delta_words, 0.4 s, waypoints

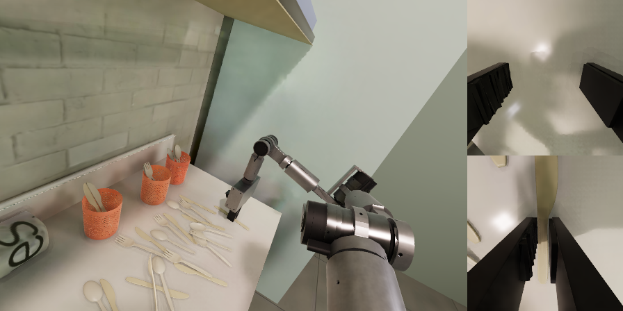R 175 563 614, 0 100 1, 50 0 87, 12. L -449 534 -238, 18 96 -20, -67 27 69, 72. Base. Head -50 36. Camera 575, 15 46 88, 95 -30 0

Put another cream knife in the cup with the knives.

R right 0 close 12 L tipaway 0 close 1 B500500500
